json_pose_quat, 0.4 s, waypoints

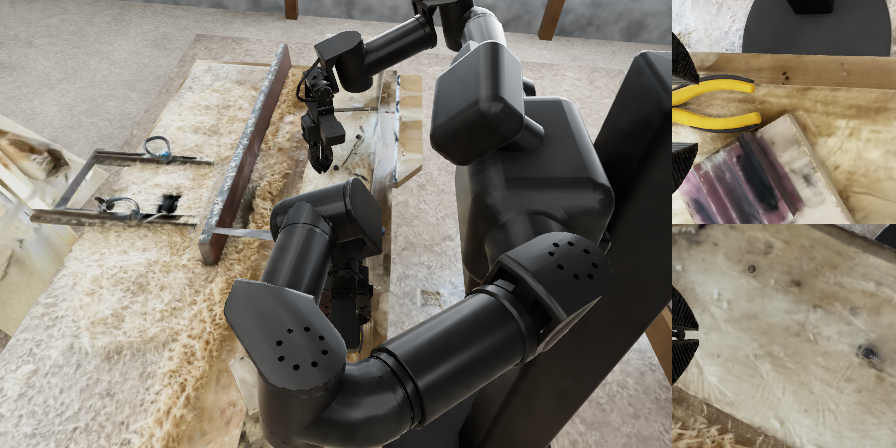R 344 -414 55, 0 -1 -100, 90 43 -1, 6. L 240 73 103, 2 -17 -98, 100 7 0, 42. Camera 202 581 885, 7 -69 -72, -99 -10 0
{"right": {"position": [0.344, -0.414, 0.055], "rotation": [0.001, -0.533, -0.846, 0.004], "gripper": 0.006}, "left": {"position": [0.240, 0.073, 0.103], "rotation": [0.065, 0.678, 0.730, -0.059], "gripper": 0.042}}

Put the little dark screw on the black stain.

{"right": {"position": [0.314, -0.333, 0.058], "rotation": [-0.002, -0.317, -0.948, -0.001], "gripper": 0.000}, "left": {"position": [0.240, 0.072, 0.102], "rotation": [0.065, 0.679, 0.729, -0.058]}}
